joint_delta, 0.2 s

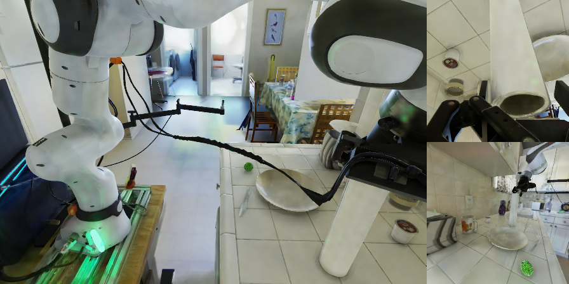R joints -18 17 -12 -86 35 98 -96, 628 -193 256, 22 45 -87, -87 50 3, 78. Camera 341 -504 490, 1 89 -46, 100 -1 1

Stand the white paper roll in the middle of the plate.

R503493501487501522491499
